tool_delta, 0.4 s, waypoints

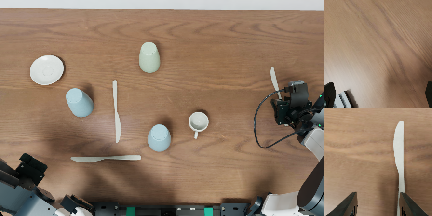R 400 838 324, -12 68 72, 99 1 15, 43. L -374 738 73, -58 73 37, 53 -1 85, 90. Camera 899, 1 94 34, 100 -1 0

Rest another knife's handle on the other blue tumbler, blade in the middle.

R509525502495505503501 L500500500500500500501
